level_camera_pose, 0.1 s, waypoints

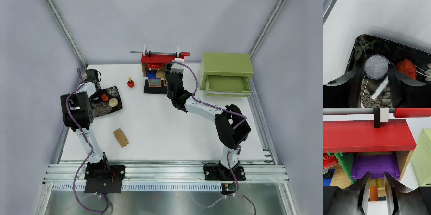R 61 703 644, 8 6 99, 100 2 -9, 26. L -437 915 635, -44 79 42, 78 10 62, 41. Camera 951, -1 86 51, 100 1 0
R515676411508506599600502491026 L391729409456579542578510562041

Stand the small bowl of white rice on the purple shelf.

R515678411507508599600501493025 L391728409456579543578510561000
